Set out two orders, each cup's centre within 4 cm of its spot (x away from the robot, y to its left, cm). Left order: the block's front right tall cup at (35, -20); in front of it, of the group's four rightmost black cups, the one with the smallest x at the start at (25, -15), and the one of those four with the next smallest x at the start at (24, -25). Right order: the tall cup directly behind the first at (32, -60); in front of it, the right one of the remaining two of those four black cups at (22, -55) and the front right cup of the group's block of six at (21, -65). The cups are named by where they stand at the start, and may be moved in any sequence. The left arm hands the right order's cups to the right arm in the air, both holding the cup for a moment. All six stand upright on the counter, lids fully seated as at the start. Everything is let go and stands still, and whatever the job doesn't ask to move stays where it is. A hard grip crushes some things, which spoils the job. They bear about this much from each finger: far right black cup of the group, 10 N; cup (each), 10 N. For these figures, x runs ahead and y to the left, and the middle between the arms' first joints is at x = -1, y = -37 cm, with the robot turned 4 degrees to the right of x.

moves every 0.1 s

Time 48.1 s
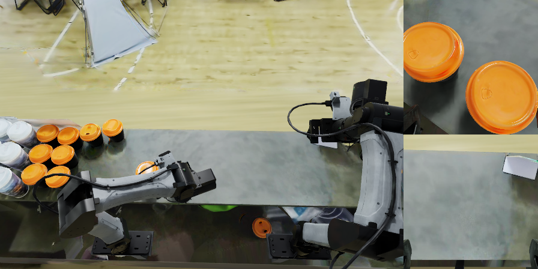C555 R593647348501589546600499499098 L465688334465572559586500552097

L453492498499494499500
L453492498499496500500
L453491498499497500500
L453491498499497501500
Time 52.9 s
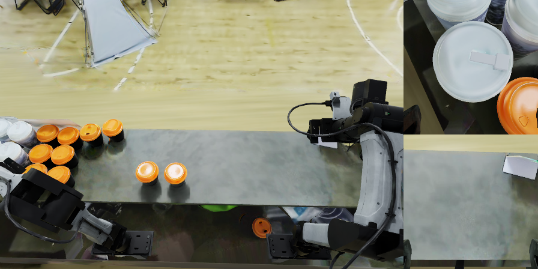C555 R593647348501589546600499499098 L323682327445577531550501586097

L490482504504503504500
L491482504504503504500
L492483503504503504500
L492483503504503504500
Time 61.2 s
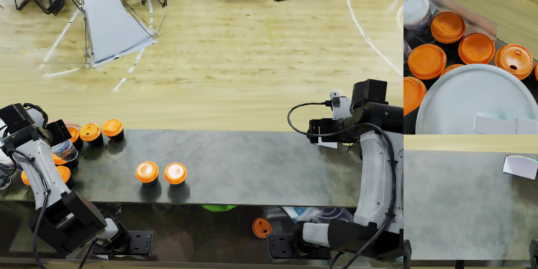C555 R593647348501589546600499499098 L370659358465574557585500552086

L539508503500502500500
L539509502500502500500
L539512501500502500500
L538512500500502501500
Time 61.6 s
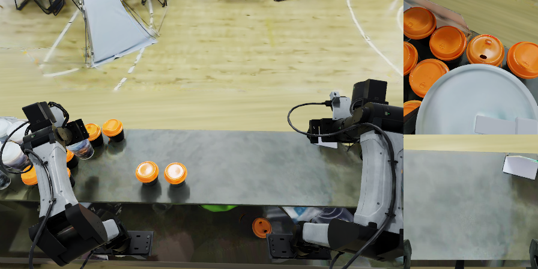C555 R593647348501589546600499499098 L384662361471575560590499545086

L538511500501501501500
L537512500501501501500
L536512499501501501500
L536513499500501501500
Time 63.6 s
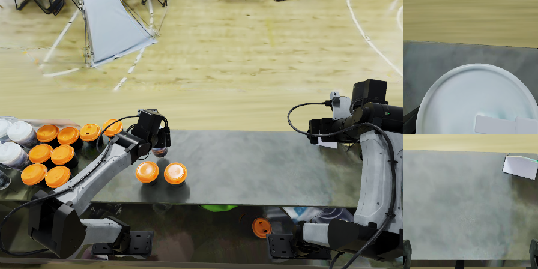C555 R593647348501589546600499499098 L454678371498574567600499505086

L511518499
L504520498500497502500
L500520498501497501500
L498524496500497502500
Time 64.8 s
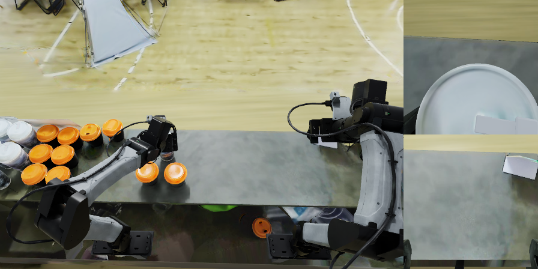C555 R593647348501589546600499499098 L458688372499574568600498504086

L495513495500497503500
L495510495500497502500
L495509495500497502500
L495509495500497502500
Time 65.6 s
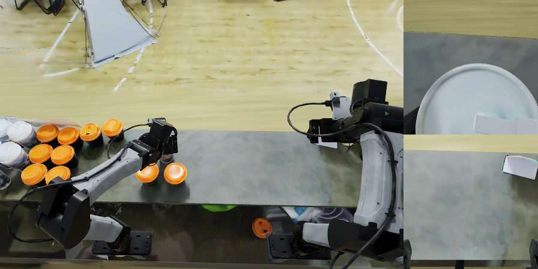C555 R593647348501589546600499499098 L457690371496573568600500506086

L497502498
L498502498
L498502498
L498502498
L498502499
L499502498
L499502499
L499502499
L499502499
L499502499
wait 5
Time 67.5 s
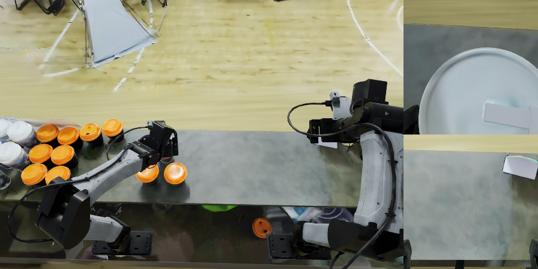C555 R593647348501589546600499499098 L456692369494575566600502507097

L504492506503500498500
L503492506503500498500
L503490502
L503488499
L503482493
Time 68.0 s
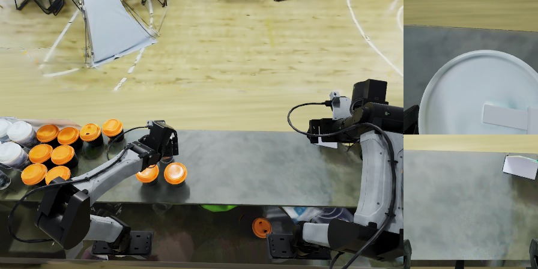C555 R593647348501589546600499499098 L456692369494575566600502507097

L503476488
L505462484504500498500
L505451484505499496500
L498452487506497496500
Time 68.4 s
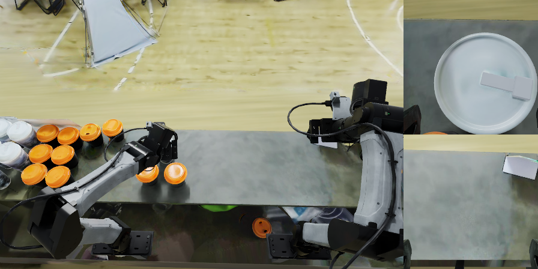C555 R593647348501589546600499499098 L456685362493576564600505505097

L490458490506495495500
L477472494505493496500
L467480497504492496500
L459486499503490497500
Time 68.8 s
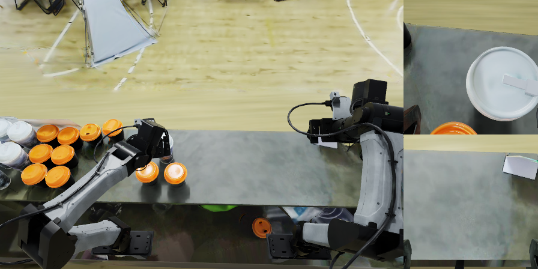C555 R593647348501589546600499499098 L449677361490573568599501513097

L456493496501491499500
L458501493498494500500
L458504492497495500500
L459504492497495500500
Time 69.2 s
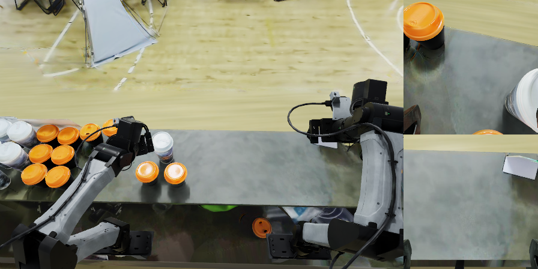C555 R593647348501589546600499499098 L433675361482572567597500526097

L461504492498496499500
L462504492498496499500
L462503493498497499500
L463502495499497499500
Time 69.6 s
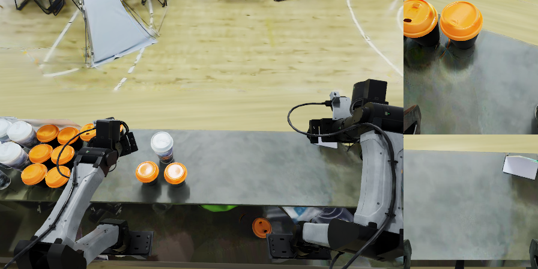C555 R593647348501589546600499499098 L417675359475573563593501536097

L464502496499497499500
L465502496499498499500
L465501496500498499500
L465501498500497498500
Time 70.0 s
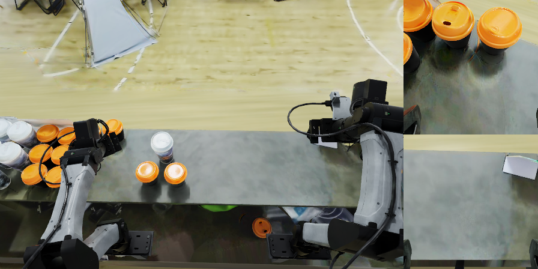C555 R593647348501589546600499499098 L402675357468573560589502545097

L465502499500497498500
L465502500500497498500
L465498502501498499500
L464495503501498499500
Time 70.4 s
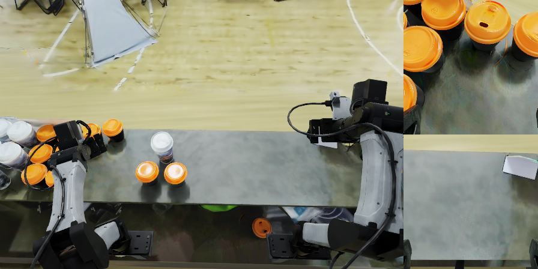C555 R593647348501589546600499499098 L388677355463575555584502554097

L463491504502497499500
L462488505504497500500
L461488506504497500500
L461489505504496500500
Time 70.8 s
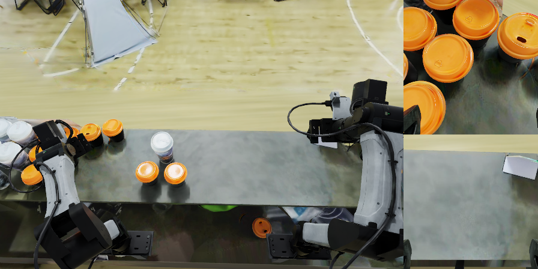C555 R593647348501589546600499499098 L374677354459575551579502561097

L460489505503496500500
L460489505503496500500
L459489505504496500500
L458489505504496501500
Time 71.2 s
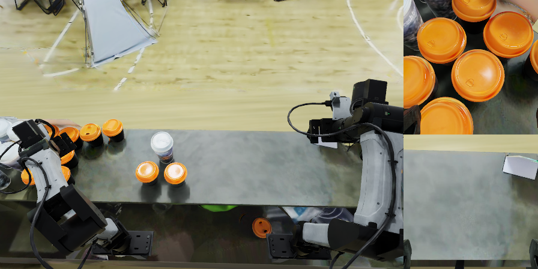C555 R593647348501589546600499499098 L360677353454576547573502568097

L458489505504495501500
L458489505503495501500
L458489504503495500500
L456490504503494501500
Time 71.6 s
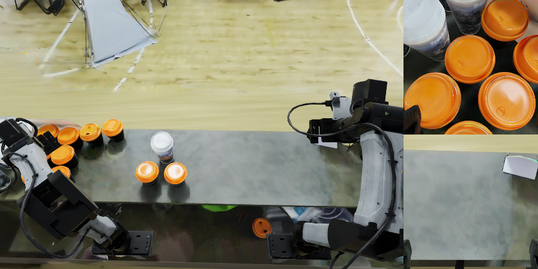C555 R593647348501589546600499499098 L346677353450575543567502574097

L456490503503494501500
L456491503503494501500
L456491502503494501500
L470491502503496501500
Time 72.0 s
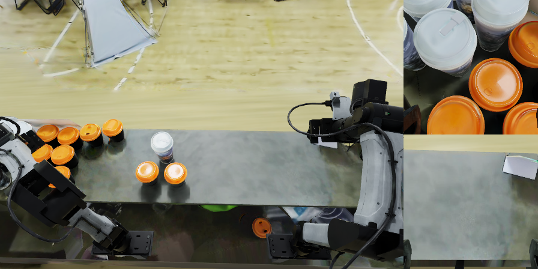C555 R593647348501589546600499499098 L332676353447575539561502579097

L474493502503496500500
L475494503503496500500
L473495502502496500500
L481498500502497499500
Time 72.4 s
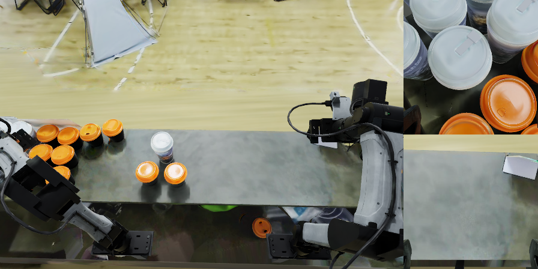C555 R593647348501589546600499499098 L325676354445574538558502581097

L485499501502497499500
L486499502502498500500
L486500503502498500500
L487500502502498500500
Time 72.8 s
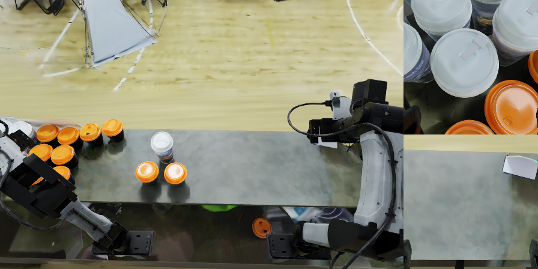C555 R593647348501589546600499499098 L322678354445575537557502582097

L486498502503498500500
L486496503503497501500
L485497503503497501500
L488497503503498501500
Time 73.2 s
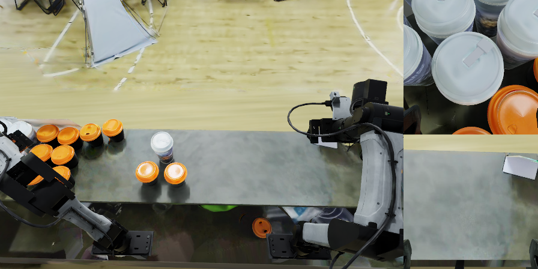C555 R593647348501589546600499499098 L320679355445575536557502582097

L490495502503498501500
L492494501503498501500
L492493501503498501500
L492493501503498501500
L492493500503498501500
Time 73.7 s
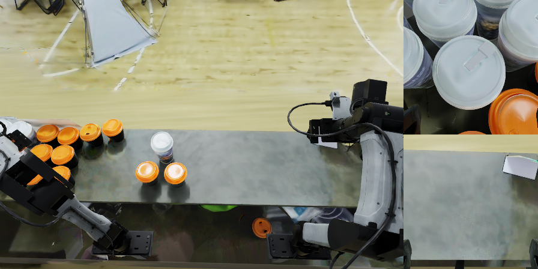C555 R593647348501589546600499499098 L318679355444575536556502583097

L495495500
L497498501
L499499502
hold
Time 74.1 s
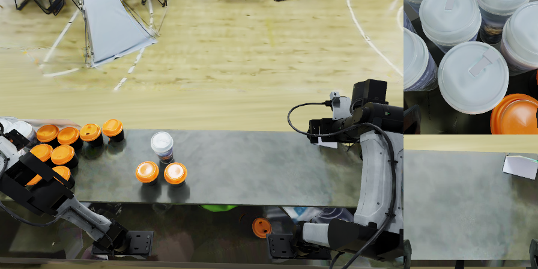C555 R593647348501589546600499499098 L317678355443574536555501584097

hold
hold
L499501499500507500500
L497502497500514500500
L496505498500518500500
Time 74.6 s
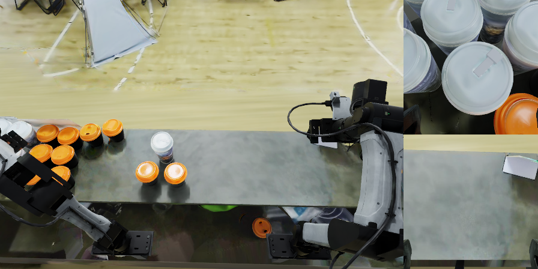C555 R593647348501589546600499499098 L316678353445574539558500582097

L497508501500520500500
L499517508500517500500
L499524512500514501500
L502520510499510500500
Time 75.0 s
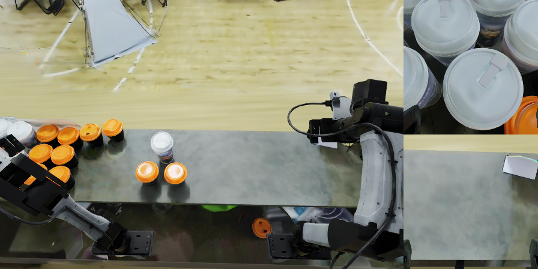C555 R593647348501589546600499499098 L312681354449572546567500574097

L504525508498507498500
L503526507498505498500
L502526507498504498500
L503524508497504497500
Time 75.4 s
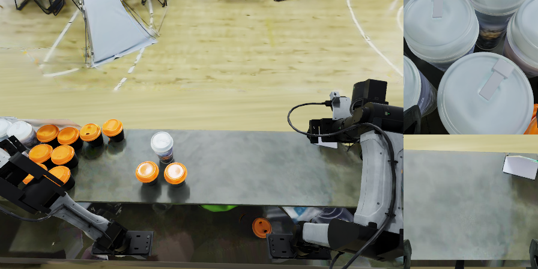C555 R593647348501589546600499499098 L310686356449572547568500573097

L503519509497504497500
L501512510498504498500
L499504511499504499500
L500501511499504500500
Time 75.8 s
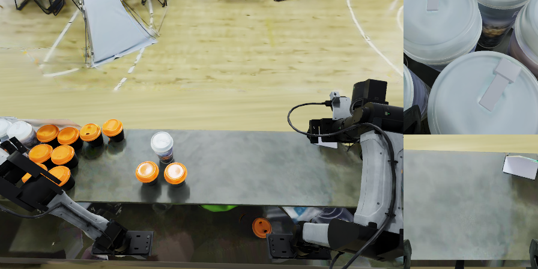C555 R593647348501589546600499499098 L307689357450573547568500573097

L501503511499504499500
L503506511499504499500
L505506510498504499500
L507505508498504499500
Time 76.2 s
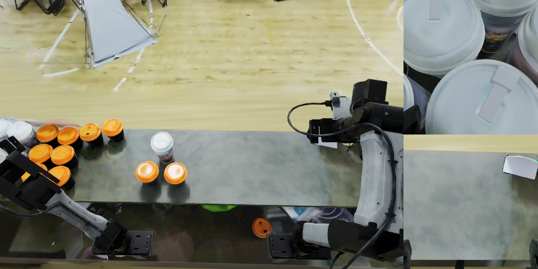C555 R593647348501589546600499499098 L306689358450573547568500573097

L508503508499503499500
L508503507499503499500
L508504507498504499500
L508504507498504499500
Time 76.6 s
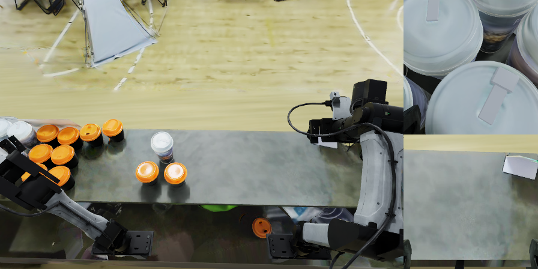C555 R593647348501589546600499499098 L306690359451573547569500573097

L507503506499503499500
L505502504
L503501502
L502502500
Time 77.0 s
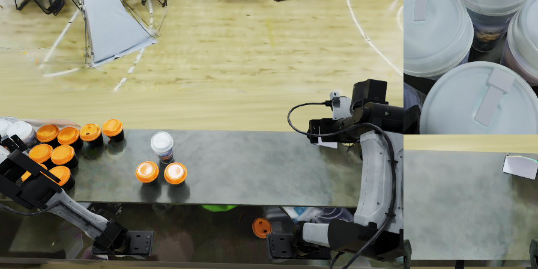C555 R593647348501589546600499499098 L307690360452574547570500571097

L502501500
hold
hold
hold
L501501500500500500488
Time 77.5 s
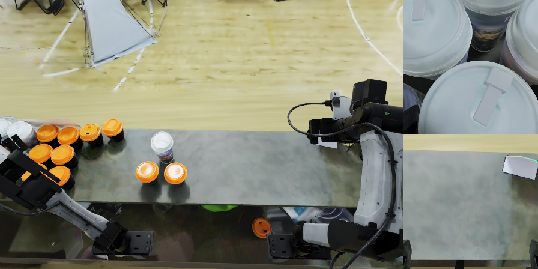C555 R593647348501589546600499499098 L307690360452574548570500571095

L501501500500500500488
L501501500500500500493
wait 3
L501495499
L501489498
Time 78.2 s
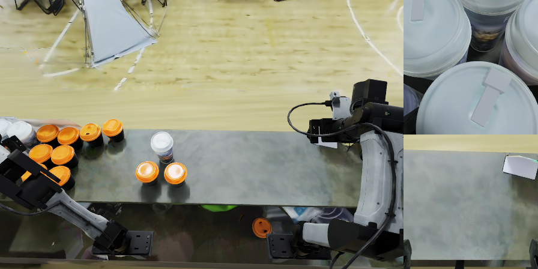C555 R593647348501589546600499499098 L308690360452574548571500571086

L500473498
L500456498
L495434500502500503500
L491418503504500506500
